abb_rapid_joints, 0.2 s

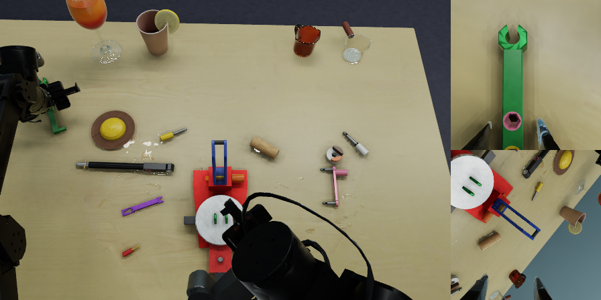R joints 53 80 80 -48 18 -88, 278 -41 245, 61 31 -73, 50 56 66, 32. L joints 7 156 147 -52 -8 -14, 621 396 12, 46 20 -87, 39 -92 0, 35. Camera 158 -11 746, 42 0 -91, -1 -100 0
T_ROB_R: MoveAbsJ [53.0,80.5,80.3,-48.4,18.2,-87.5], vmax, fine, tool0;
T_ROB_R: g_MoveTo 32.1;
T_ROB_L: MoveAbsJ [6.6,155.8,146.9,-51.9,-7.8,-14.5], vmax, fine, tool0;
T_ROB_L: g_MoveTo 34.8;

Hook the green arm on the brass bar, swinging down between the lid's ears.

T_ROB_R: g_MoveTo 31.6;
T_ROB_L: MoveAbsJ [6.6,155.8,146.9,-51.8,-7.8,-14.5], vmax, fine, tool0;
T_ROB_L: g_MoveTo 29.0;
